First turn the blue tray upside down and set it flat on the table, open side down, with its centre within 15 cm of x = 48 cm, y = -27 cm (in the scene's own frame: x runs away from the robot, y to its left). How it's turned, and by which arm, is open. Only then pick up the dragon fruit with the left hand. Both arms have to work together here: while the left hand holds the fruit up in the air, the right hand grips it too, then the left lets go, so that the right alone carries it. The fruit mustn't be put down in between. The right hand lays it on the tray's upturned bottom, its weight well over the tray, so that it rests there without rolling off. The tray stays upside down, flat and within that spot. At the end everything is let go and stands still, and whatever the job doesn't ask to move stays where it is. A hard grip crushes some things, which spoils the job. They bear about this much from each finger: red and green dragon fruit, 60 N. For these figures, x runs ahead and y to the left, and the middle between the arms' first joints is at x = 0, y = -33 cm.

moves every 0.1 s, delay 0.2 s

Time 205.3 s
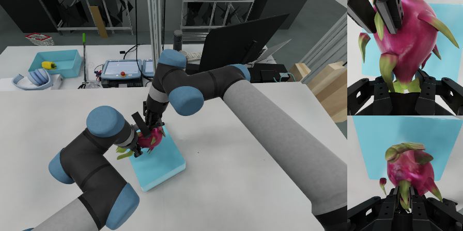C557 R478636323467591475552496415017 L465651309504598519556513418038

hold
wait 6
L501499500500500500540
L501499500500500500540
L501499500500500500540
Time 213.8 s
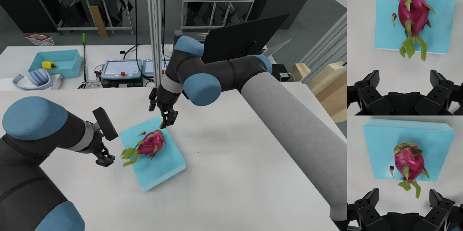C557 R486628327464590477552500415085 L446628297504598519556514418085

hold
hold
hold
hold
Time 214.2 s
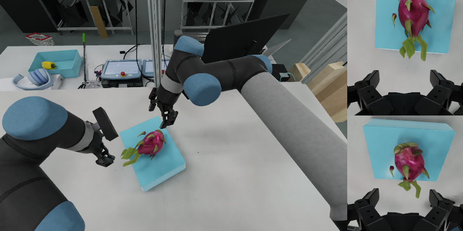C557 R486628327464590477552500415085 L446628297504598519556514418085

hold
hold
hold
hold
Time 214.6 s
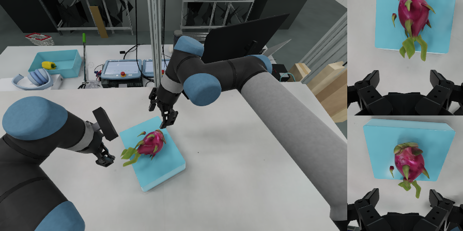C557 R486628327464590477552500415085 L446628297504598519556514418085

done
